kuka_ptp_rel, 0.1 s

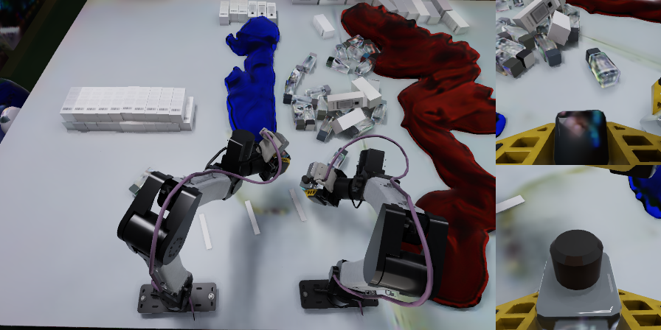R joints -17 82 38 -28 -49 -80, 283 -163 90, 41 67 -62, 91 -38 19, 34. L joints -29 98 47 23 29 10, 355 -81 136, 44 -80 -40, -86 -50 7, 31. Camera -109 31 867, 52 -1 -86, -2 -100 0

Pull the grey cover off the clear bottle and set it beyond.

R: PTP_REL {A1 -0.63, A2 -0.92, A3 -1.63, A4 1.51, A5 -0.96, A6 2.10}
R: GRIP(0.0)
L: PTP_REL {A1 -0.40, A2 2.56, A3 2.33, A4 -1.81, A5 -2.16, A6 0.07}
L: GRIP(0.0)
